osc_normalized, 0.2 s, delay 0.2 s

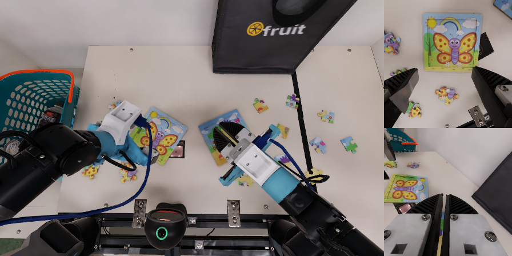R 261 -94 161, 72 57 -39, 69 -66 31, 4. L 241 135 87, 24 -14 -96, -48 -88 0, 94. Camera 143 -26 585, 28 1 -96, 1 -100 -1

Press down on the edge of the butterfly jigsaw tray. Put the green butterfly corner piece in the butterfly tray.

[-0.132, 0.183, -0.216, 0.051, 0.133, 0.211, 0.92, 0.002, -0.013, -0.027, 0.000, 0.002, -0.004, -1.00]
